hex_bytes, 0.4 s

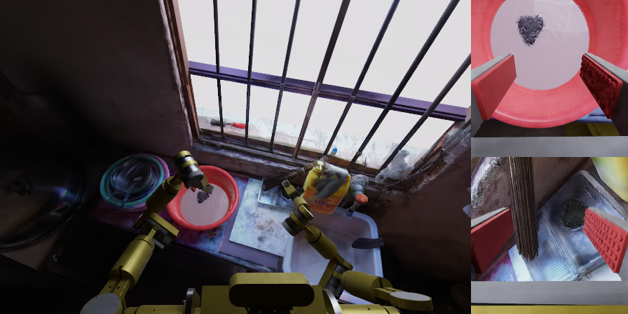R 274 1071 640, 4 71 71, 55 57 -61, 64. L -158 984 581, 6 97 22, 96 0 -26, 60. Camera 1396, 0 78 62, 100 0 0

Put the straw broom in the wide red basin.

7AC65A9248DE95D95634E80681480A7FE80480C3FD
